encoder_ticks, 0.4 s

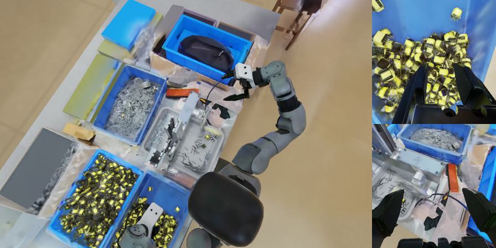R joints 38 -67 -83 -4 43 43 86, 173 -341 263, 68 43 -59, 52 -85 -3, 82. L joints -83 105 -75 -40 -24 42 -78, 155 220 110, -21 -8 -97, -98 1 21, 34. Camera 146 -6 853, 13 -23 -96, -86 -50 0
2476,1282,1109,1998,2543,2538,3026,82,1109,3237,1199,1593,1774,2530,1164,34

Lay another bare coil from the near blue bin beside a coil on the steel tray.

2476,1282,1109,1998,2543,2538,3026,82,1117,3254,1190,1620,1768,2533,1156,35
